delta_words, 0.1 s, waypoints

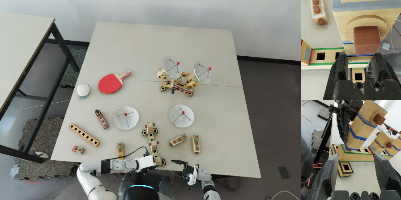R 124 961 118, -97 5 26, 20 -48 85, 50. L 43 979 140, 84 51 18, 21 -1 -98, 31. Camera 1050, 1 88 47, 100 -1 0

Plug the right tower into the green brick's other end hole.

R down 1 near 1 tipaway 0 open 1 L down 1 tipaway 0 close 31
